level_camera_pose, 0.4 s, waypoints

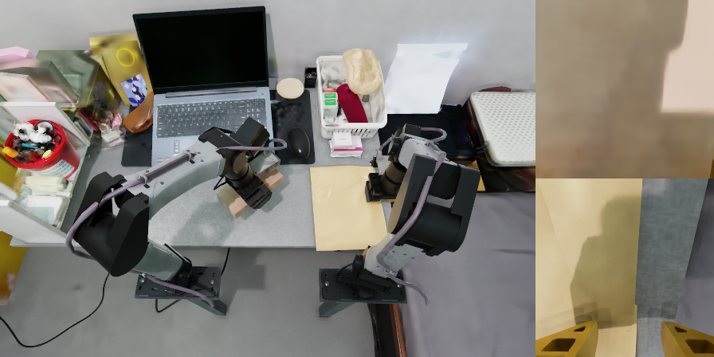R 296 834 366, -1 100 -2, 100 1 2, 39. L -64 763 368, 15 98 13, 66 0 -75, 80. Camera 857, -2 89 46, 100 2 0
R574708341499600498600501502039 L484691342515598513566500425080

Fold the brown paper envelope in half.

R574706342499600498600501502040 L498691342516598511553501415070
